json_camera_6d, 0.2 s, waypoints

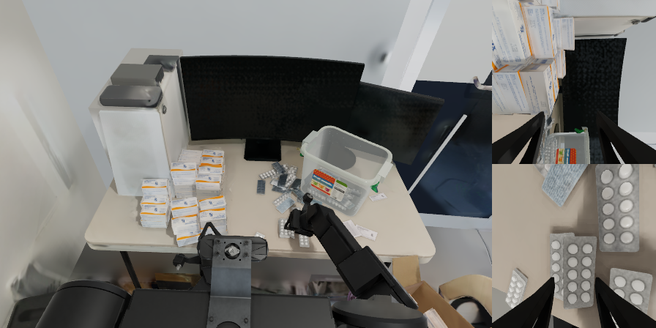R 165 233 1097, -43 43 79, 88 37 28, 43. L -111 205 924, -15 -65 74, 3 -76 -65, 56. Camera 945, 1 -73 -69
{"right": {"position": [0.165, 0.233, 1.097], "rotation": [0.174, -0.824, 0.539, 0.884, 0.372, 0.283], "gripper": 0.043}, "left": {"position": [-0.111, 0.205, 0.924], "rotation": [-0.988, 0.077, -0.136, 0.031, -0.756, -0.654], "gripper": 0.056}}

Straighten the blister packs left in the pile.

{"right": {"position": [0.165, 0.233, 1.097], "rotation": [0.173, -0.824, 0.539, 0.884, 0.371, 0.283], "gripper": 0.044}, "left": {"position": [-0.111, 0.205, 0.924], "rotation": [-0.988, 0.077, -0.137, 0.031, -0.756, -0.654], "gripper": 0.057}}
